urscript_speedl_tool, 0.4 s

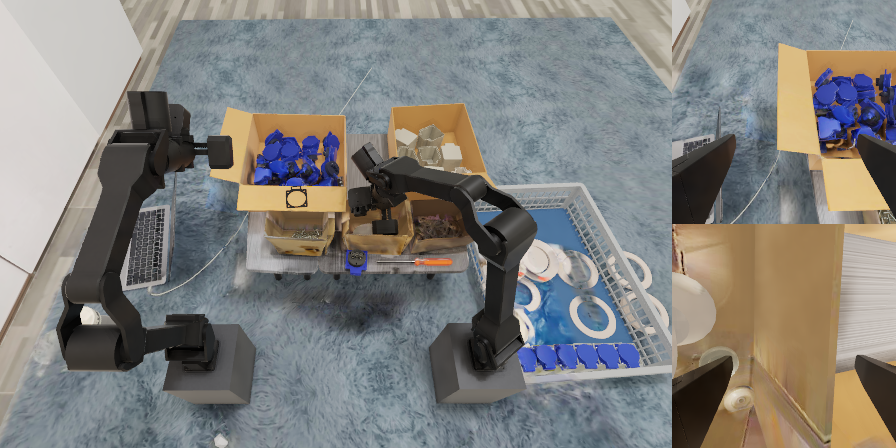R 114 784 572, 2 92 39, -6 -39 92, 86. L -292 545 547, 1 64 77, 100 1 -2, 86. Camera 822, 0 84 55, 100 0 0

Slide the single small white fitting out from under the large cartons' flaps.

speedl(in_tool([0.001, 0.000, 0.001, -0.01, 0.00, -0.04]), a=5) # right
rq_move(1) # right
speedl(in_tool([0.000, 0.000, 0.000, 0.00, 0.00, 0.00]), a=5) # left
rq_move(0) # left
